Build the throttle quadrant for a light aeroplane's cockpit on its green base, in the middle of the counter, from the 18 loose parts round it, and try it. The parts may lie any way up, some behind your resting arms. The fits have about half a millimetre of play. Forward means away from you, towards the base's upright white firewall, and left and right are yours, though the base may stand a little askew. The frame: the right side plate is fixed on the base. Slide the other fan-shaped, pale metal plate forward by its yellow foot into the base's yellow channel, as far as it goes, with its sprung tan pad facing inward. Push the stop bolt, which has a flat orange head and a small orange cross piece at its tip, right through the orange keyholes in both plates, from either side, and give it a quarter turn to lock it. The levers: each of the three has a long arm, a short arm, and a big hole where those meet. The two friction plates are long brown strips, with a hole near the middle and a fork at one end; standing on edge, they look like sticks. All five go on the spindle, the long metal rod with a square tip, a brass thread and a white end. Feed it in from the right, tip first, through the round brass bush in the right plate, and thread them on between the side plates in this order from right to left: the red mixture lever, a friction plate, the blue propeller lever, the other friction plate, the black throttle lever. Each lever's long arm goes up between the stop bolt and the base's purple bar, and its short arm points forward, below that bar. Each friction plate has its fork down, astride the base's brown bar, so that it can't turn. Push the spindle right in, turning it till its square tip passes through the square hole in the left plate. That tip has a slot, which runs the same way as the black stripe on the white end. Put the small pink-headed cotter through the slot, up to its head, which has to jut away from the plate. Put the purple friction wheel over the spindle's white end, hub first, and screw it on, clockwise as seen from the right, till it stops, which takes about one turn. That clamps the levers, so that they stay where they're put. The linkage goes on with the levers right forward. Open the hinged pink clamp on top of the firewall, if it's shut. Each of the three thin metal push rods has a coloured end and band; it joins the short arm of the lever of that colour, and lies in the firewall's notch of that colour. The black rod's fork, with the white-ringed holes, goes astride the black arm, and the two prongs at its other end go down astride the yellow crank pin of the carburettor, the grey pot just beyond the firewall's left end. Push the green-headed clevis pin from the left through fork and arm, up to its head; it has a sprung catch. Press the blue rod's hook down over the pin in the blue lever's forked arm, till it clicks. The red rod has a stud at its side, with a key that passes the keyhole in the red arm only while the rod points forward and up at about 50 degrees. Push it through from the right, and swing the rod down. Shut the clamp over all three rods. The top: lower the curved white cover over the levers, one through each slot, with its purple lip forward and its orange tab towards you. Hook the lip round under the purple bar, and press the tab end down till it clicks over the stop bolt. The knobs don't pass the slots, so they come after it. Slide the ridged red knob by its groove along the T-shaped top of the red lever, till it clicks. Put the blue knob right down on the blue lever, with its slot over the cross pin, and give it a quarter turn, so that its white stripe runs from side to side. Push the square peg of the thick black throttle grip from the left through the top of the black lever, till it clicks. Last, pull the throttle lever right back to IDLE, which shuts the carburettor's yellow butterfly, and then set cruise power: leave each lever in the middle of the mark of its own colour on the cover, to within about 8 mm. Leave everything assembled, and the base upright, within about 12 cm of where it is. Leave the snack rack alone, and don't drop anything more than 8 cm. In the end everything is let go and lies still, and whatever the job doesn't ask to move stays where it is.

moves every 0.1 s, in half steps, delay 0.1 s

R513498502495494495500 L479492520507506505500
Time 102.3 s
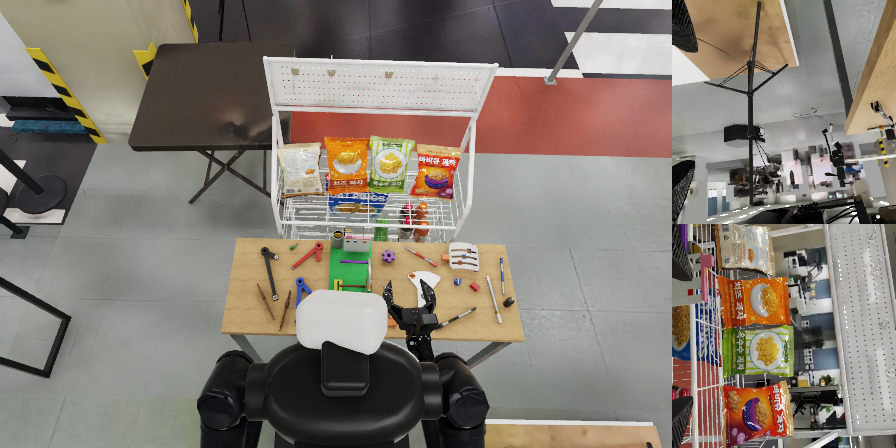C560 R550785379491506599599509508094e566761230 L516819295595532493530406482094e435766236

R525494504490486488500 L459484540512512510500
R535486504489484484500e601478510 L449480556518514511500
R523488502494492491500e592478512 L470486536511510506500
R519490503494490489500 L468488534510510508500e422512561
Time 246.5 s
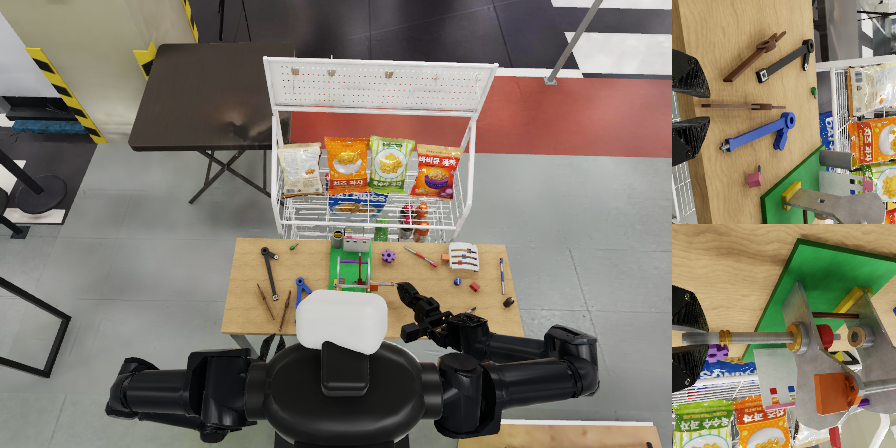C560 R551818381453543577503413550011e629725297 L449828341519542589598501478022e378746286

L497508492
L497506494
L497504496
L498502498
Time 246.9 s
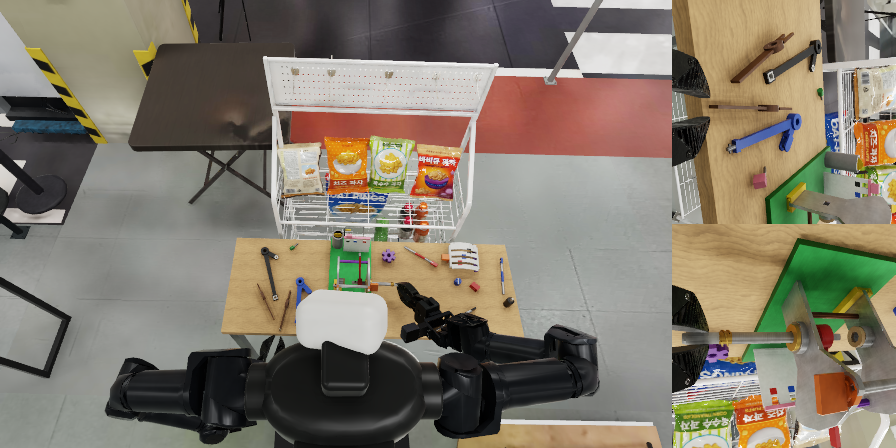C560 R551818381453543577503413550011e629725297 L449829340519543588598500479022e378746286

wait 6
L502508512
L504512524
L505508530
L505506526
L504506522
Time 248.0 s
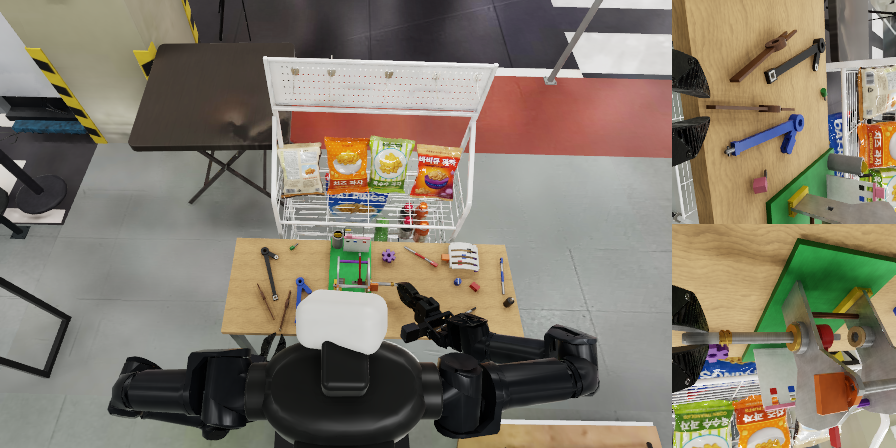C560 R551818381453543577503413550011e629725297 L450831344519544588598499479022e379747287

L502506520
L501504518
L503502514
L503504516
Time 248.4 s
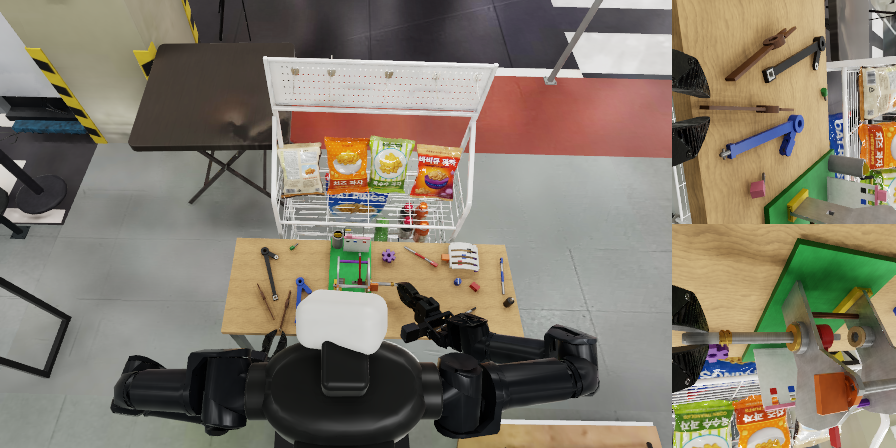C560 R551818381453543577503413550011e629725297 L450832346519544588598499479022e380748288

L503506518
L503502514
L501500508
L501500504
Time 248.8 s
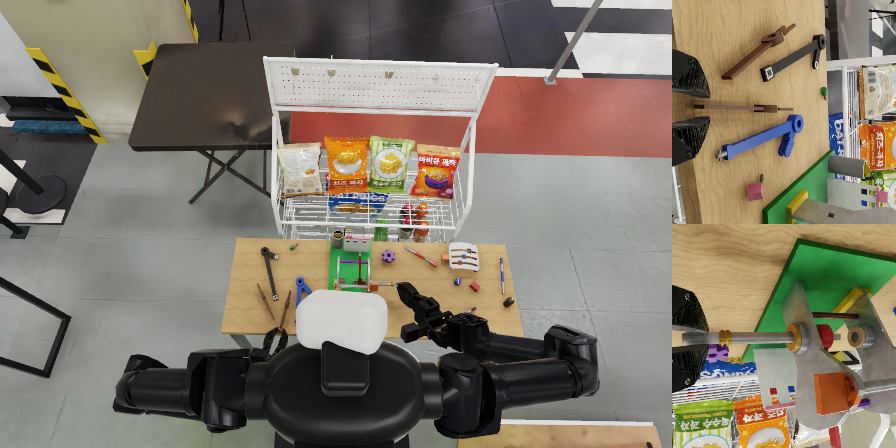C560 R551818381453543577503413550011e629725297 L451833348519544588598499479022e380749288

L499498504502500500478
L499498504502500500478
L501500504502500502485
L503498504
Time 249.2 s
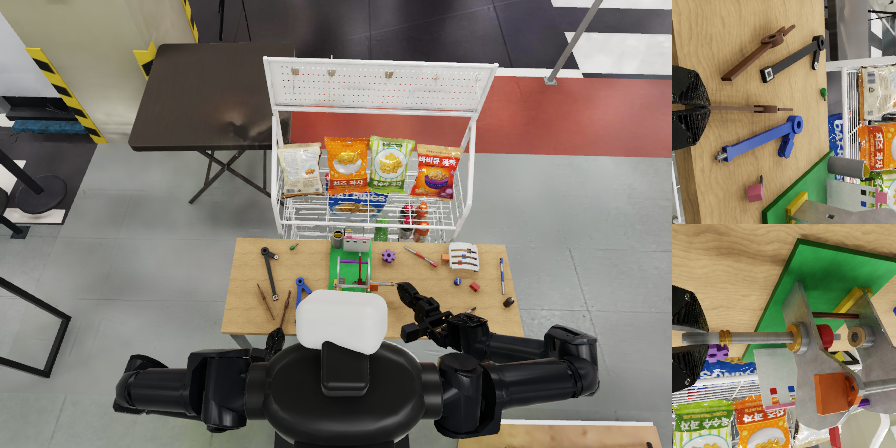C560 R551818381453543577503413550011e629725297 L450833348519544588598500479004e380749288

hold
hold
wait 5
L500468502
L500436502
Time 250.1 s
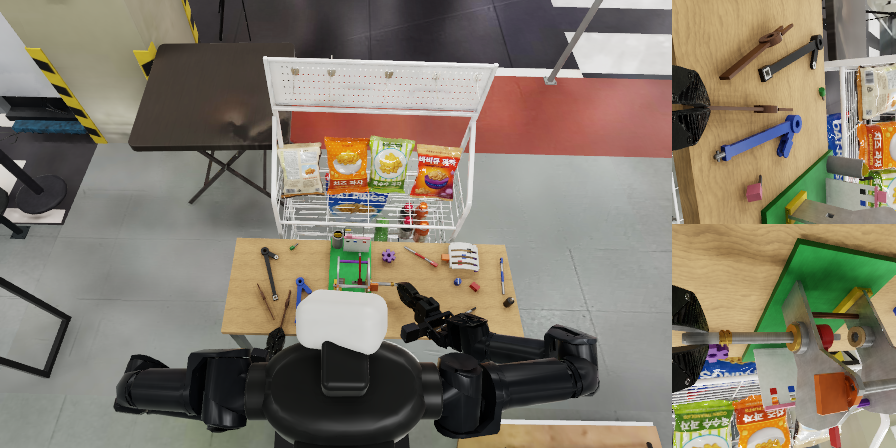C560 R551818381453543577503413550011e629725297 L451832349519543588598500479004e380748288

L506418513503506506497
L514414520506512511497
L521402535511520516497
L526398544514524522497
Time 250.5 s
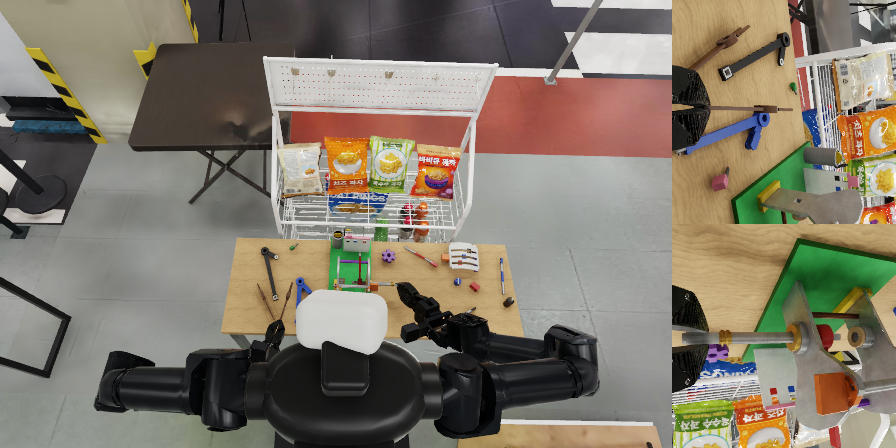C560 R551818381453543577503413550011e629725297 L452816351522542588596508473004e374737288

L526394552517524523497
L528394550516524521497
L528394550516524521497
L528396550515526524497
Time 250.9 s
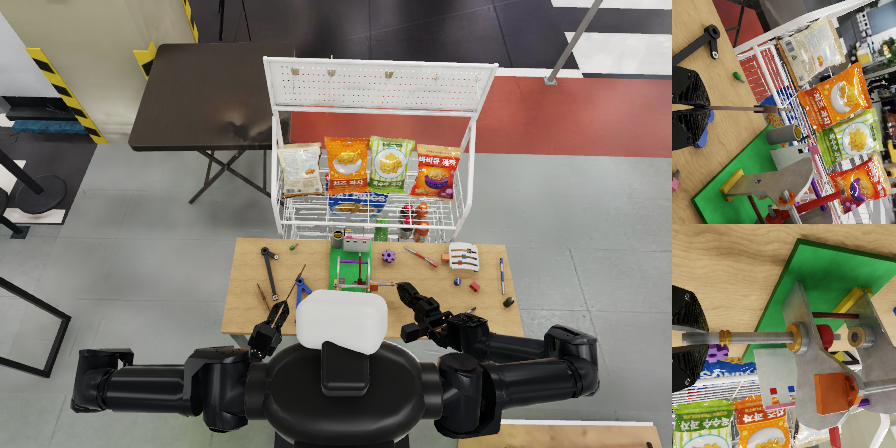C560 R551818381453543577503413550011e629725297 L458795361531538587586527457004e369722287

L528394550517526523497
L526392550517524523497
L525398546517524523497
L527400546518524523497
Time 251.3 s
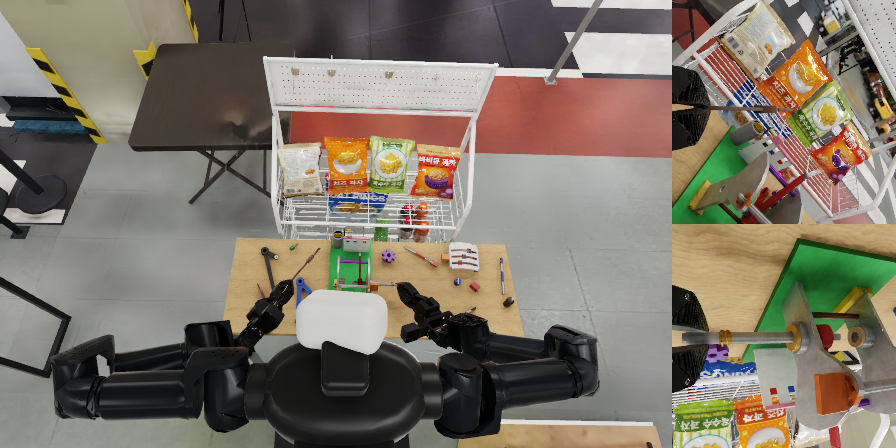C560 R551818381453543577503413550011e629725297 L464775370541536584570546446004e368711284

L524418542517524523497
L523428538517524523497e500480510
L518450533517524525497e501488514
L519468527515526526497
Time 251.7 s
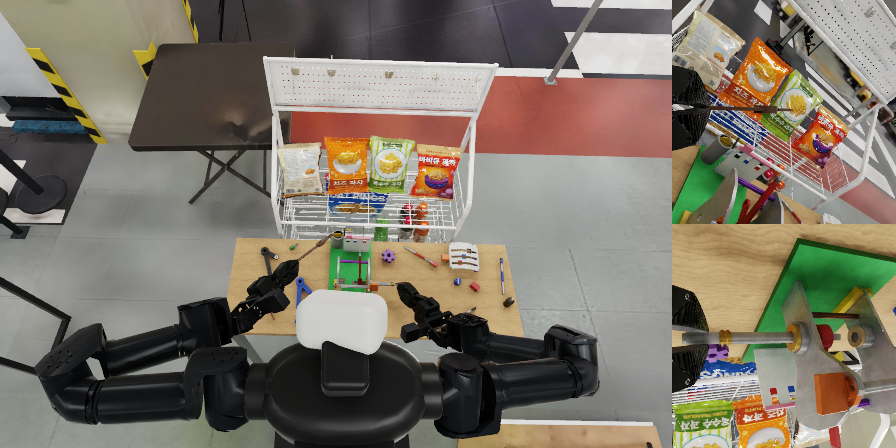C560 R551818381453543577503413550011e629725297 L469760378550535579549564441004e368706285

L517486525515524524497
L515492524517524523497
L516500519515524524497
L516500519515524524497
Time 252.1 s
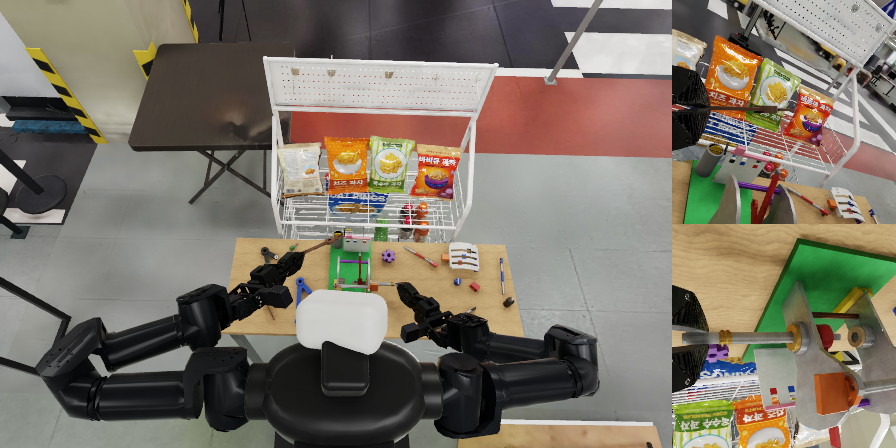C560 R551818381453543577503413550011e629725297 L473757383558536573525577442004e368708288

L516500519513524524497
L514502522513524524497
L516498521515524524497
L514498522515524526497
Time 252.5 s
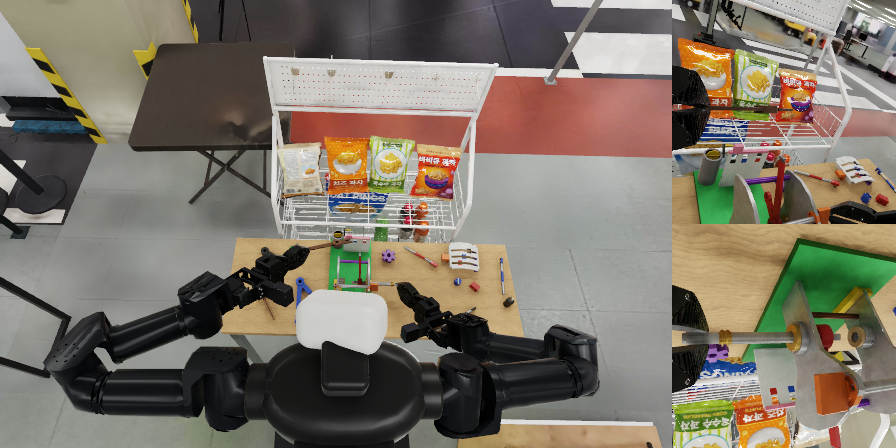C560 R551818381453543577503413550011e629725297 L477757386564541565499585447004e368712292

L515498517517524523497
L513498514517524523497
L513500506513524524497
L513496506515524524497
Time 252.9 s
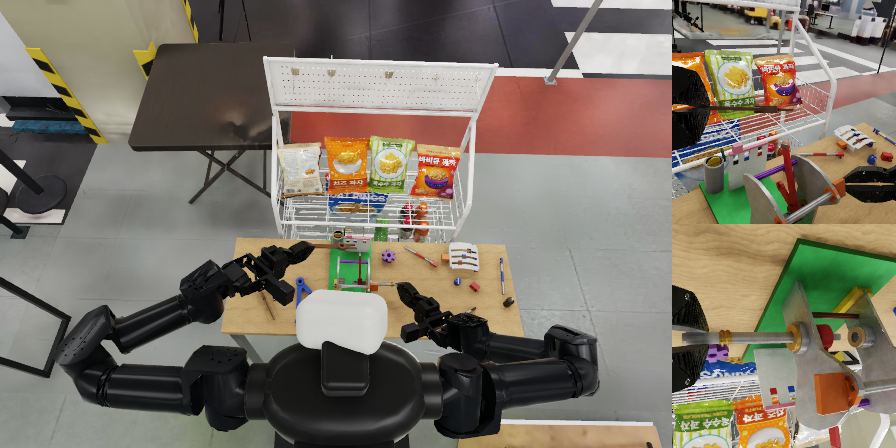C560 R551818381453543577503413550011e629725297 L481757389568546557474588459004e370716297

L514498499515524524497
L513498495515524526497
L515498493515524526497
L515498495515524524497
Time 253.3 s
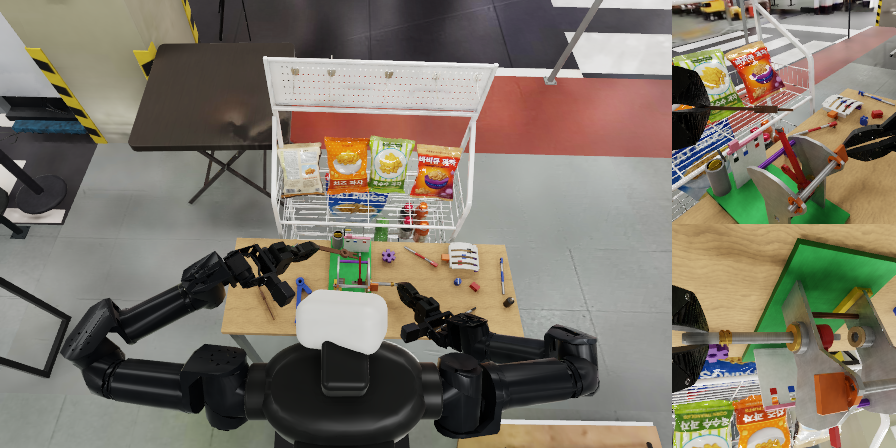C560 R551818381453543577503413550011e629725297 L485757387568554550452584476004e371719302

L515498493515524524497
L513496494515524524497
L515496493515524524497
L513498495515524524497
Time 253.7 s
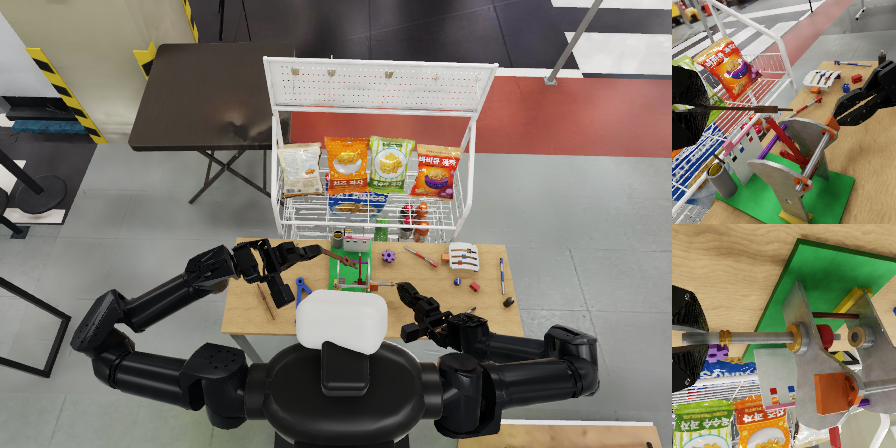C560 R551818381453543577503413550011e629725297 L488757385567561543434575495004e374721308

L515498495515526524497e522520543
L516498497515524526497e527520546
L518498499515524524497
L520496500515524524497
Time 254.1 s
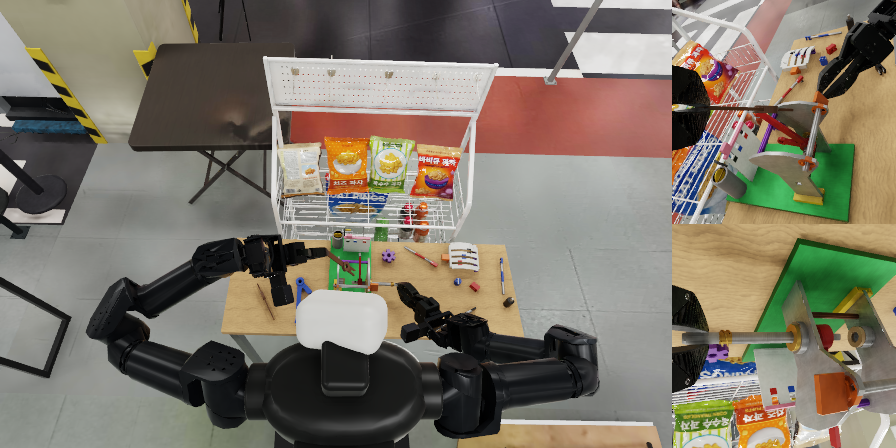C560 R551818381453543577503413550011e629725297 L492757383562569538423561516004e378724317

L521500502515524524497
L525500502515526524497
L523500504515524526497
L523498506515524526497
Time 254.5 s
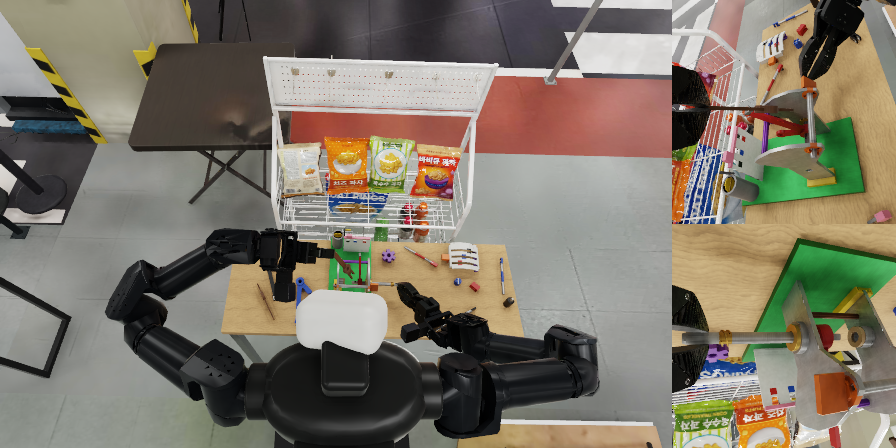C560 R551818381453543577503413550011e629725297 L497758383556575534418544537004e386724329

L523500504515526524497
L521500504515524524497
L521500504513524526497
L525500504513524526497
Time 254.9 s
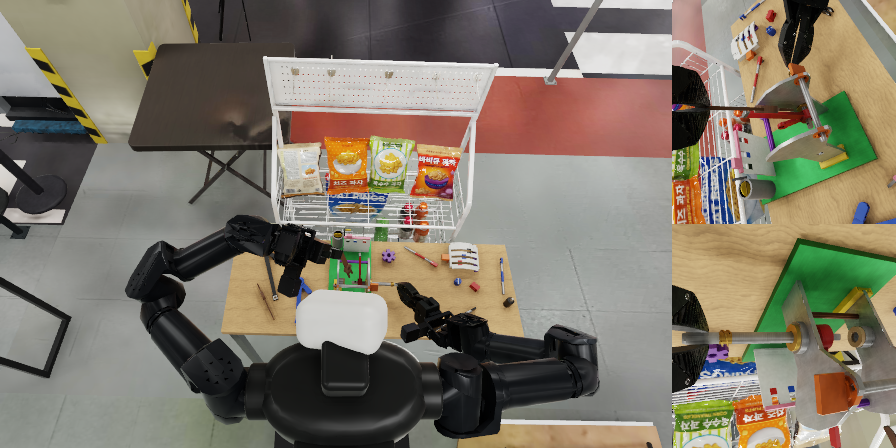C560 R551818381453543577503413550011e629725297 L502758383548581533420524556004e396721340

L523502504513522524497
L521504504513522524497
L515514505512508520497
L511522504509496515497
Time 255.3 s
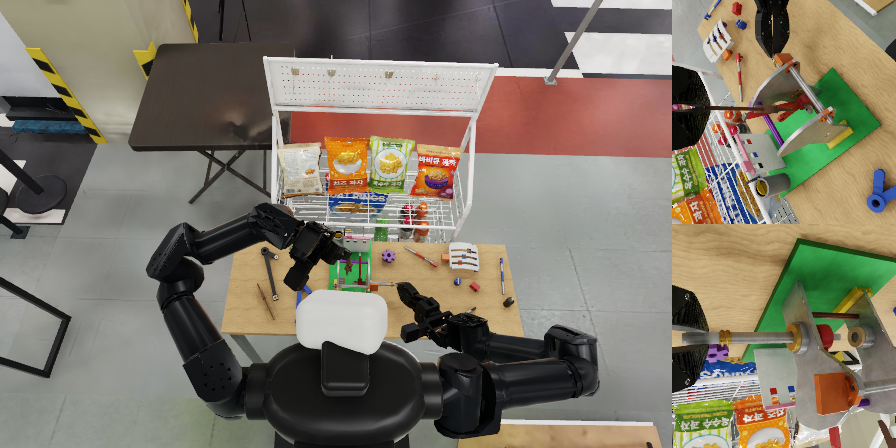C560 R551818381453543577503413550011e629725297 L507758383538586535427505568004e406716348

L506538499503482508497
L502544500501470504497
L499556492498466502497
L499556492498464500497
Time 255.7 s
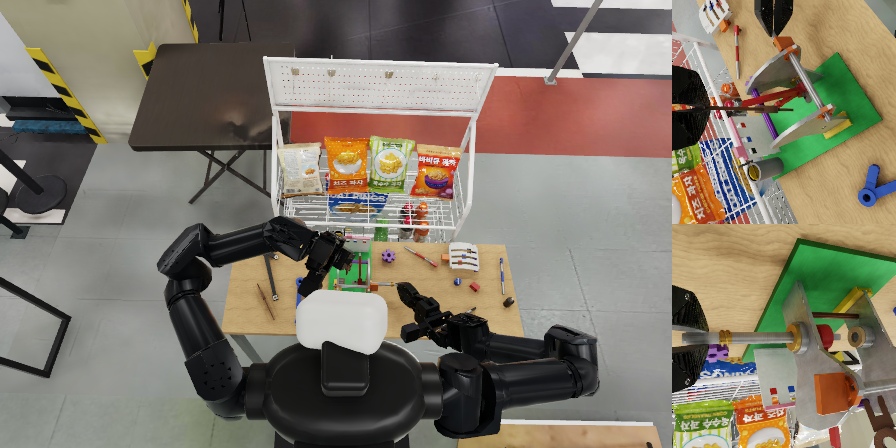C560 R551818381453543577503413550011e629725297 L508765385528586543417499555004e410719349

L499558492496464501497
L499556492498464500497
L501534492498482502497
L501532492498484502497
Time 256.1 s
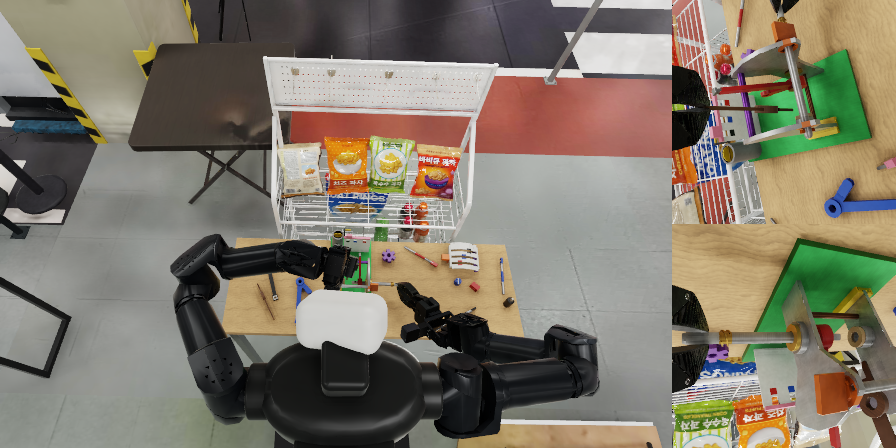C560 R551818381453543577503413550011e629725297 L508775384516586548405500533004e413728349

L496532501500476500497e511504504
L499538492496480501497e511498506
L498518498500490502497
L498516498500490502497
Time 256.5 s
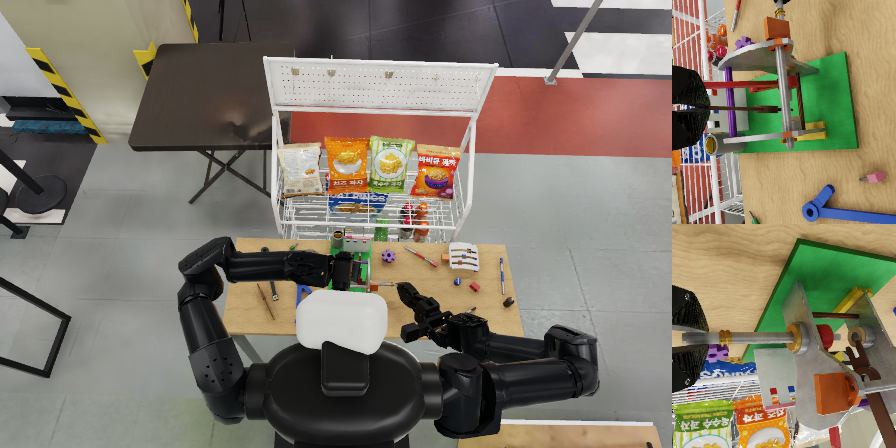C560 R551818381453543577503413550011e629725297 L508780384510587549402500519004e416730349

L498518498500486502497
L499522496498488500497e510488508
L497520496498490500497e506478509
L494514501500490502497
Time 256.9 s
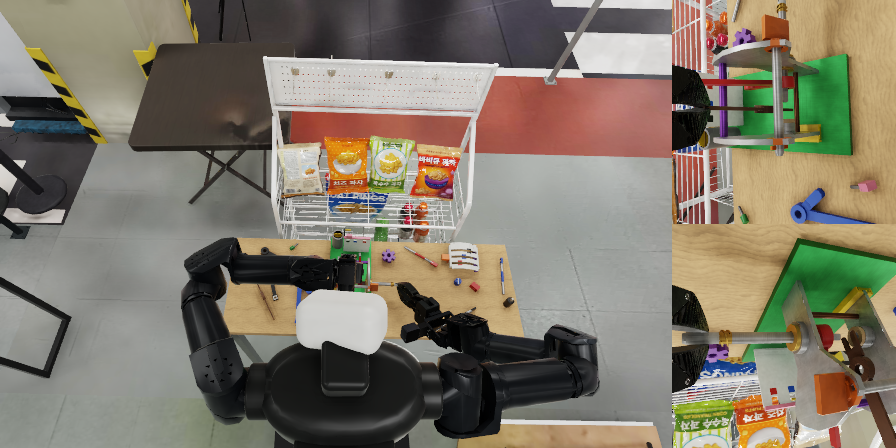C560 R551818381453543577503413550011e629725297 L508784384506587550401500511004e418731350

L498516498500490502497
L498516498498492502497
L497512496e503484508
L496506499e499480506
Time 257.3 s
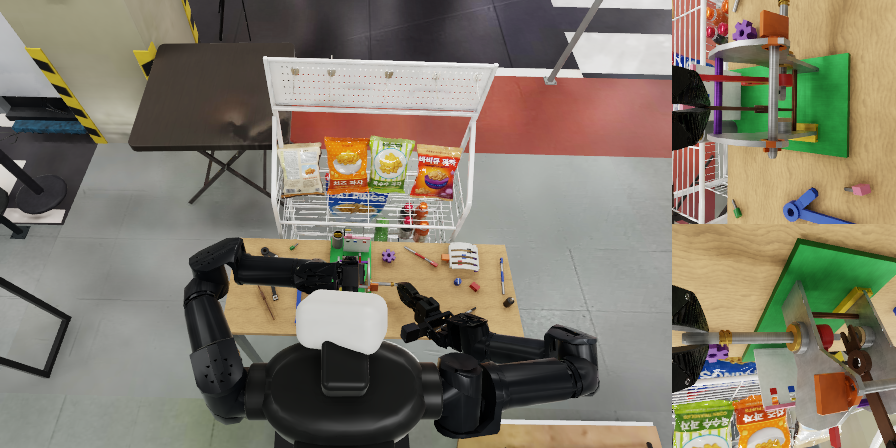C560 R551818381453543577503413550011e629725297 L508786384502587550400500505004e420730351

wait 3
R498500500
R496500501
hold
hold
